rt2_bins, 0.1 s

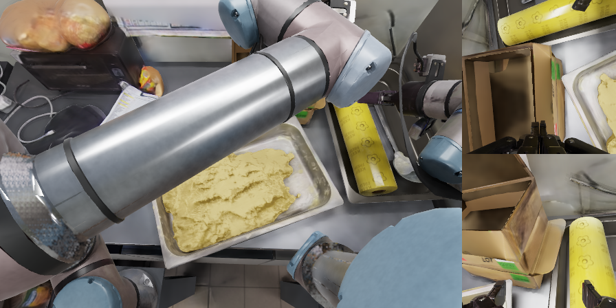R 521 -330 234, 60 37 -71, 23 -93 -29, 87. L 561 -108 336, 34 -3 -94, -93 10 -34, 3. Camera 81 2 769, 43 4 -90, 4 -100 -3

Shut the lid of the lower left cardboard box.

0 128 128 128 128 128 128 0 128 128 132 128 126 128 254
